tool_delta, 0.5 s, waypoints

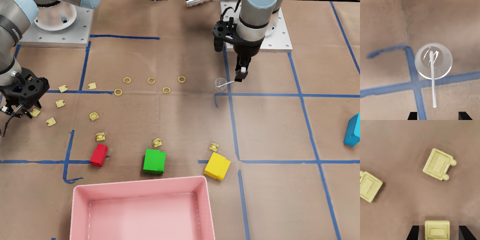R -401 786 464, 0 100 0, -47 0 -88, 36. L 226 720 578, 5 100 -2, 15 1 99, 36. Camera 804, 5 87 49, 100 -6 0

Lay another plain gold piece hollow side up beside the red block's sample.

R502499505500500500495 L499500500499500500499
